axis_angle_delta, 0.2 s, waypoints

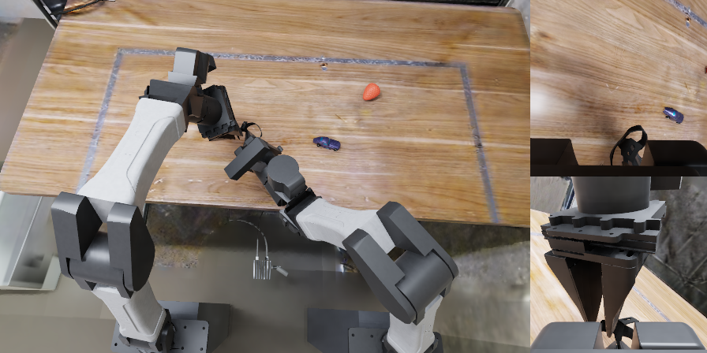R 442 84 106, 82 57 -10, 54 -69 49, 3. L 429 115 131, 40 -37 -84, 17 -87 46, 18. Camera 71 43 797, 36 0 -93, 5 -100 2

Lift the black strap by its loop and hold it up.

right position: 0.0 0.0 0.1; rotation: 0.04 0.90 -0.44 0.6; gripper: 0.0
left position: 0.1 0.0 -0.3; rotation: 0.34 -0.01 -0.94 0.5; gripper: 1.8
